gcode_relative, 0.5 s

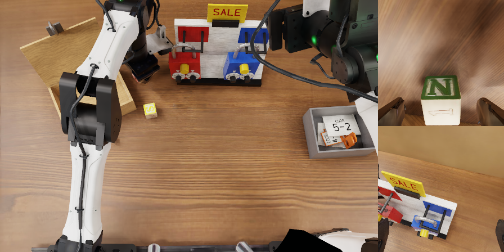R 419 -163 358, 77 22 -60, 27 -96 0, 90. L 479 158 33, -3 4 -100, -80 -60 -1, 59. Camera 12 24 910, 33 0 -94, -2 -100 -1

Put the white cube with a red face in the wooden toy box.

T1 G91 G1 X0.0 Y0.0 Z0.0 A0.0 B0.0 C0.0 S91.2
T2 G91 G1 X4.1 Y-1.1 Z-5.0 A-0.1 B-0.4 C0.0 S57.7
